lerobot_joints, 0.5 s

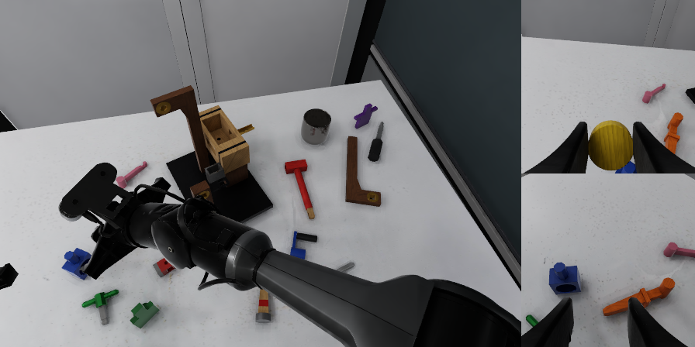R joints 49 111 -86 27 15 -25, 348 143 190, 47 63 -62, 80 -59 0, 34. L joints 1 55 -27 21 2 -36, 308 304 233, 91 3 -41, 7 -99 8, 30. Camera 81 -54 646, 57 -9 -81, -16 -99 0
{"right_j1.pos": 48.7, "right_j2.pos": 111.5, "right_j3.pos": -86.0, "right_j4.pos": 27.1, "right_j5.pos": 15.1, "right_j6.pos": -24.9, "right_grip.pos": 32, "left_j1.pos": 0.7, "left_j2.pos": 55.1, "left_j3.pos": -27.0, "left_j4.pos": 21.5, "left_j5.pos": 2.3, "left_j6.pos": -36.2, "left_grip.pos": 29}

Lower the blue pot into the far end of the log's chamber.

{"right_j1.pos": 53.2, "right_j2.pos": 123.3, "right_j3.pos": -96.4, "right_j4.pos": 28.9, "right_j5.pos": 13.8, "right_j6.pos": -27.0, "right_grip.pos": 32, "left_j1.pos": 1.2, "left_j2.pos": 41.2, "left_j3.pos": -11.9, "left_j4.pos": 21.6, "left_j5.pos": -9.0, "left_j6.pos": -30.0, "left_grip.pos": 0}
